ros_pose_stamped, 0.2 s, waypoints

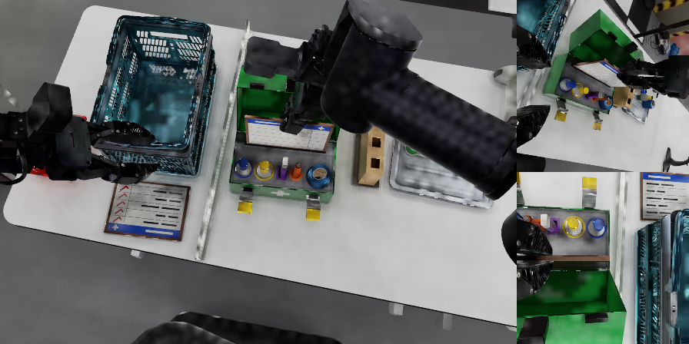R 508 0 188, -1 26 -97, 100 3 0, 5. L 380 223 260, 30 -70 -65, -92 -39 0, 45. Camera 149 3 913, 33 5 -94, 15 -99 0
right_pose: {position: {x: 0.5082, y: -0.0004, z: 0.1880}, orientation: {x: -0.690, y: -0.711, z: -0.092, w: 0.095}}
right_gripper: {position: 0.0050}
left_pose: {position: {x: 0.3804, y: 0.2226, z: 0.2604}, orientation: {x: 0.757, y: -0.500, z: 0.350, w: 0.234}}
left_gripper: {position: 0.0446}

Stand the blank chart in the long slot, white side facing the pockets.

right_pose: {position: {x: 0.5084, y: -0.0005, z: 0.1852}, orientation: {x: -0.689, y: -0.713, z: -0.094, w: 0.095}}
right_gripper: {position: 0.0000}
left_pose: {position: {x: 0.3804, y: 0.2227, z: 0.2603}, orientation: {x: 0.757, y: -0.500, z: 0.350, w: 0.233}}
left_gripper: {position: 0.0454}
